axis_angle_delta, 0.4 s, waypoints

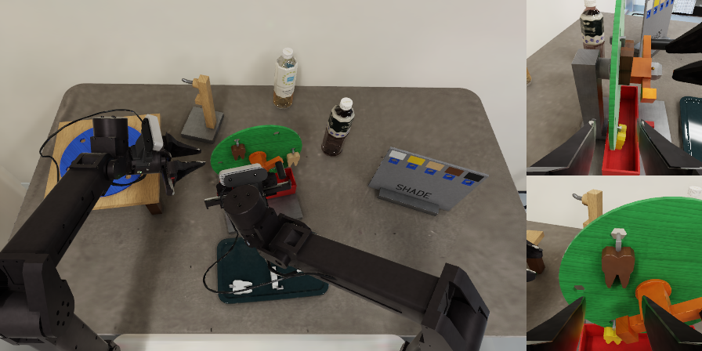R 379 41 232, 91 21 -36, 23 -97 2, 43. L 415 139 223, 29 -88 -37, -95 -32 0, 32. Camera 1 3 873, 50 -1 -87, 0 -100 1

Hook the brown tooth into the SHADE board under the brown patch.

right position: 0.0 0.0 0.0; rotation: 0.85 0.31 -0.44 0.1; gripper: 4.2
left position: 0.8 -0.9 0.1; rotation: 0.12 0.12 -0.99 5.0; gripper: 3.0
